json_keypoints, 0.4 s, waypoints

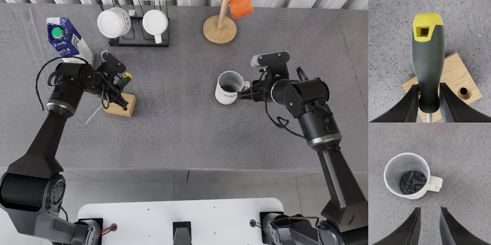R 372 -221 184, 52 10 -85, 19 -98 0, 20. L 415 204 93, 28 -13 -95, -64 -76 -9, 21. Camera 66 1 789, 33 -2 -94, -3 -100 1
{"right": {"points": [309.9, -232.7, 286.1, 368.5, -201.2, 184.3, 376.0, -240.6, 184.2]}, "left": {"points": [382.2, 219.5, 207.1, 402.4, 188.9, 91.1, 428.4, 220.1, 94.5]}}

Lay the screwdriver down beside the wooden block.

{"right": {"points": [310.0, -232.7, 286.2, 368.5, -201.3, 184.3, 375.9, -240.6, 184.2]}, "left": {"points": [402.2, 301.0, 159.0, 426.4, 290.4, 41.6, 427.1, 310.4, 41.6]}}
